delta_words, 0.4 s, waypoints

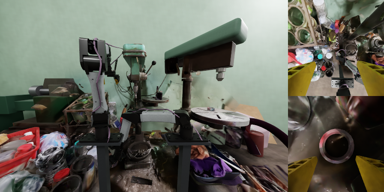R -240 626 626, -31 91 27, 65 0 76, 90. L -273 -25 691, -2 89 46, 100 1 3, 94. Camera 655, 0 12 99, 100 0 0

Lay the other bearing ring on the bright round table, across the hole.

R left 26 down 11 away 19 tipaway 0 open 1
